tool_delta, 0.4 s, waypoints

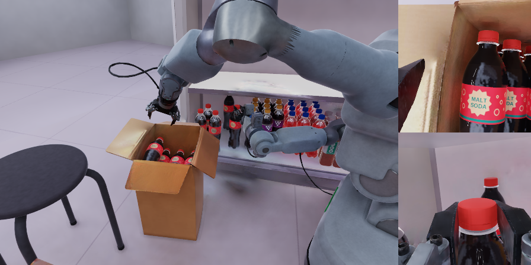R 190 507 1099, -22 -9 97, 98 1 22, 28. L -151 451 840, -28 83 48, 94 34 -2, 83. Camera 769, 0 51 86, 100 0 0

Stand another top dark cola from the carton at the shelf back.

R490503509500500499472 L486490500501498502499
